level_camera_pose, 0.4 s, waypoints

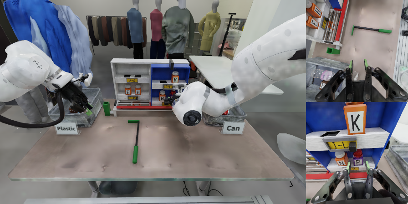R 137 437 697, -4 34 94, 100 1 4, 55. L -303 401 521, 45 88 13, 29 0 -96, 42. Camera 561, 1 55 83, 100 -2 0
R534609424496534594600501504055 L424600380545588513529500404042

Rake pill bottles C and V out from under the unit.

R532607406497541591600500503050
